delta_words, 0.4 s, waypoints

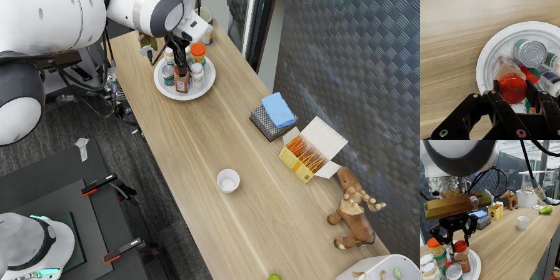R -93 708 603, -2 100 -2, -20 2 98, 43. Camera 813, 0 90 44, 100 0 0

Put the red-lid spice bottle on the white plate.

R right 3 down 3 near 2 tipaway 1 tipright 1 close 40
